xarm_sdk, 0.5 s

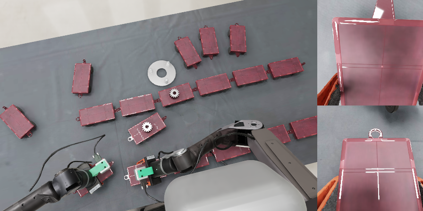R 210 153 36, 0 71 -70, 100 -1 0, 75. L 250 338 50, 3 -8 -100, -92 -38 0, 75. Camera 214 82 923, 28 -8 -96, -26 -97 0
right.set_servo_cartesian([210.0, 152.8, 36.2, -179.8, -45.5, 89.5])
right.set_gripper_position(643)
left.set_servo_cartesian([249.7, 337.7, 49.9, 179.9, -4.8, -67.6])
left.set_gripper_position(643)

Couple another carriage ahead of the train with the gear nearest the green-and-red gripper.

right.set_servo_cartesian([208.9, 152.8, 43.8, -179.2, -48.5, 89.1])
right.set_gripper_position(529)
left.set_servo_cartesian([220.5, 335.9, 46.1, 180.1, -4.7, -90.6])
left.set_gripper_position(525)
